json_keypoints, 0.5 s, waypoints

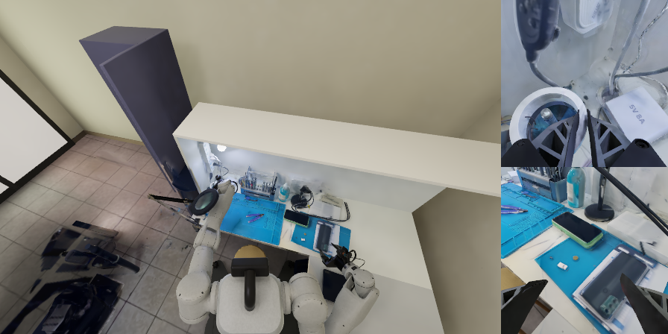R 254 -412 150, 76 27 -58, 35 -94 2, 82. L 707 246 126, 61 37 -70, 52 -85 0, 10. Camera -72 -26 1251, 64 3 -77, 0 -100 -3
{"right": {"points": [162.3, -444.3, 220.5, 236.5, -363.9, 149.5, 271.7, -459.8, 151.2]}, "left": {"points": [633.8, 201.4, 209.2, 715.4, 233.3, 125.8, 699.5, 259.3, 125.7]}}

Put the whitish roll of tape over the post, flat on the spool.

{"left": {"points": [634.4, 202.8, 198.8, 714.5, 237.5, 115.5, 702.1, 257.8, 115.5]}}
